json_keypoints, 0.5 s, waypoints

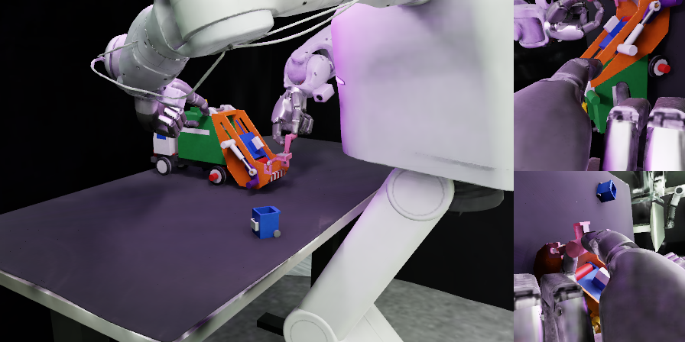R 333 -60 121, -61 68 -41, -50 7 86, 12, tips -36 -85 195, -33 -103 194, -18 -75 99, 1 -78 91, 19 -87 80. L 433 158 183, -39 -81 -44, 74 1 -68, 26, tips -43 78 196, -41 112 197, -17 75 101, 3 76 93, 21 82 84. Camera -227 922 338, 54 -80 -26, -83 -56 0
{"right": {"points": [405.5, -141.7, 170.2, 340.6, -60.9, 107.7, 324.6, -58.7, 135.2], "thumb": [-35.9, -84.8, 195.1], "index": [-32.8, -102.6, 193.8], "middle": [-17.5, -74.8, 99.2], "ring": [1.1, -78.5, 90.6], "little": [19.3, -86.8, 80.1]}, "left": {"points": [479.8, 254.8, 235.8, 449.9, 158.2, 167.3, 416.0, 157.6, 198.4], "thumb": [-43.1, 78.3, 196.3], "index": [-41.3, 112.1, 196.5], "middle": [-16.6, 74.7, 100.7], "ring": [2.8, 75.5, 92.7], "little": [20.6, 82.5, 84.1]}}

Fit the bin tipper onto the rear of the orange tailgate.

{"right": {"points": [405.0, -139.6, 163.1, 337.1, -58.6, 105.6, 327.1, -57.2, 122.9], "thumb": [-35.9, -84.7, 195.2], "index": [-32.8, -102.5, 193.7]}, "left": {"points": [479.8, 254.7, 235.8, 450.5, 158.1, 166.7, 415.3, 157.5, 199.1], "index": [-41.0, 111.2, 196.2]}}
